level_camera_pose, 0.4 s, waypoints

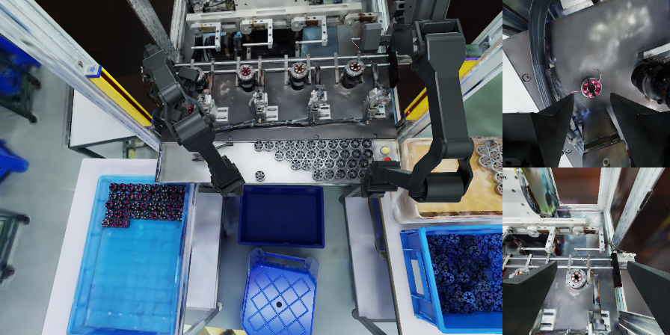R 296 605 528, 0 64 77, 100 0 -1, 86. L -312 809 473, -3 99 10, 34 -8 94, 45. Camera 1022, -10 95 28, 99 11 0
R574651382500564577600500499086 L422702368497599510534492594045

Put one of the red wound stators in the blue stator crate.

L423713369497599510535492593044
